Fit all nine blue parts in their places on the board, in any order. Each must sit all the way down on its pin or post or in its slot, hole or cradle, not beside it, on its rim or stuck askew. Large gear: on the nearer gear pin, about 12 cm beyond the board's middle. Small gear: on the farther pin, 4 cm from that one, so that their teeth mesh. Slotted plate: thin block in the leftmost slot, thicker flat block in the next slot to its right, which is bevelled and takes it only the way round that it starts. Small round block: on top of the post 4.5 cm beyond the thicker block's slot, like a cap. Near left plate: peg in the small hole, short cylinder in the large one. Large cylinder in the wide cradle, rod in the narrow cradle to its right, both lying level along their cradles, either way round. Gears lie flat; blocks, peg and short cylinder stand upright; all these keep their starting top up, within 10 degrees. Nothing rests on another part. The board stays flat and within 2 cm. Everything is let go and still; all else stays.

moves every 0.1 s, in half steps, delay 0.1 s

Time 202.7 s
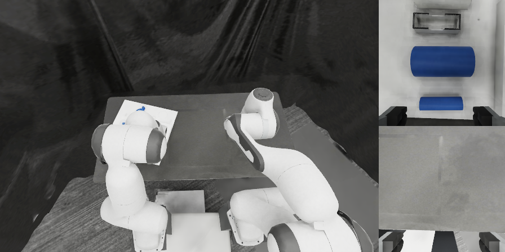C562 R564722363498600501600501506078e574639246 L455792368500600500522500597067e455645314

L496512504
L498510502
L498510502
L498508502
L498508502
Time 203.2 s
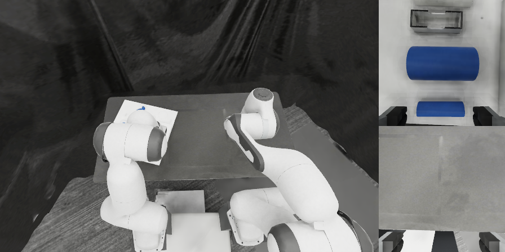C562 R564722363498600501600501506078e574639246 L454794369500600499522501598067e455646316

L498506502
L498504502
hold
hold
hold
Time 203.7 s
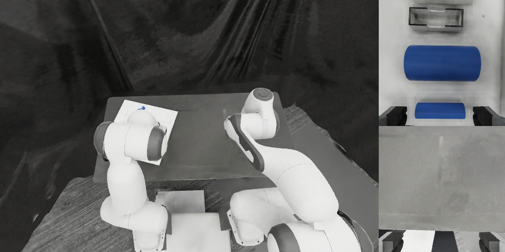C562 R564722363498600501600501506078e574639246 L455795369500600499522501598067e455646316

hold
hold
hold
hold
hold
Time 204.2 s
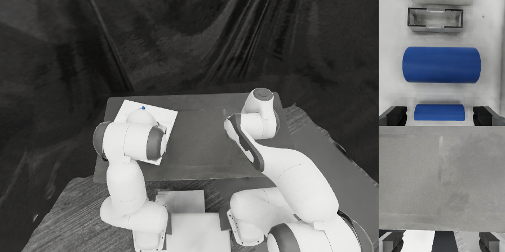C562 R564722363498600501600501506078e574639246 L454795369501600499522501598067e454646317

L500500500500500500460
L500500500500498500460
L500500500500498502460
L500500500500498502460
L500500500500498502460
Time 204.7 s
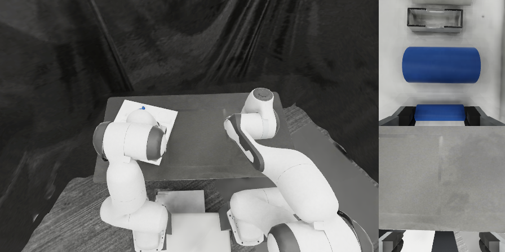C562 R564722363498600501600501506078e574639246 L454795369501600499522501597048e454646317

L500498500500498502460
hold
hold
hold
hold
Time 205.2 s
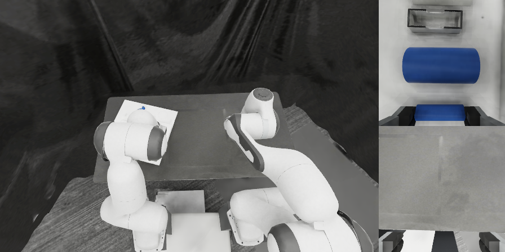C562 R564722363498600501600501506078e574639246 L454795369500600499522501598048e455646316

hold
hold
hold
L500492494
L500484488
L500474488
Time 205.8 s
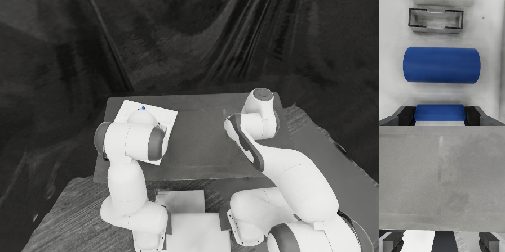C562 R564722363498600501600501506078e574639246 L454795369499600499521501598048e455646316

L500466488
L496450488
L492438488498504498490
L468434492
L446432494
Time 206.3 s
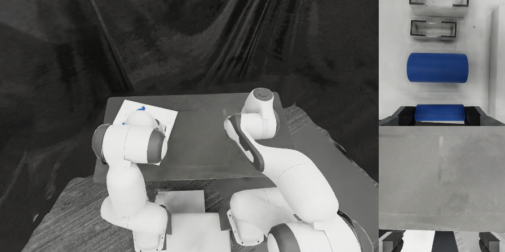C562 R564722363498600501600501506078e574639246 L453789371499600500521500598048e454644312

L422452498498506498490
L412470497498508498490
L412486497496510498490
L434494496496508498490
L452506500496508498490
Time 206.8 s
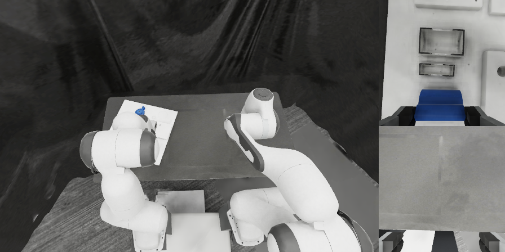C562 R564722363498600501600501506078e574639246 L438784372499600501521499598048e449641308

L464514502496508498490
L470520504496508498490
L472524506496508498490
L478524506498506498490
L484520506498506498490
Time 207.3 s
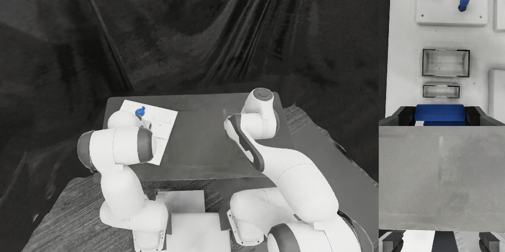C562 R564722363498600501600501506078e574639246 L432786372498600500523501597048e447642310

L490520506500506498490
L494522506
L496524504
L496524504
L496518504
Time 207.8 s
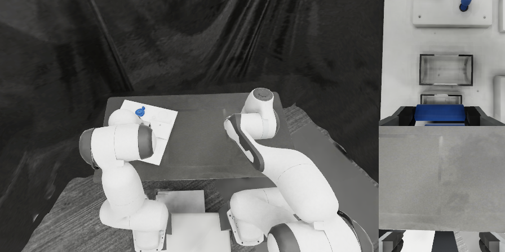C562 R564722363498600501600501506078e574639246 L431789373498600499524501597048e447644313

L498512504
L498508504
L500504504
L500504502
L500504502
